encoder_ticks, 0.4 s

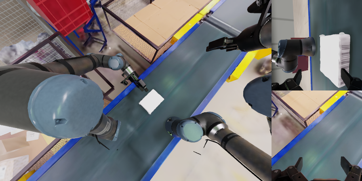R joints -71 -54 -111 -78 83 15, 375 -355 817, 46 2 -89, 3 -100 -1, 87. L joints -97 -105 -120 -98 43 242, 251 -59 509, -64 -65 -40, 28 29 -91, 88. Camera 72 -7 1154, 27 3 -96, 4 -100 -2
1236,1431,783,1155,2988,2222,87,939,853,677,928,2537,4797,88

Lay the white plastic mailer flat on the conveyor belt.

1236,1431,783,1155,2988,2222,87,944,883,696,879,2541,4801,87
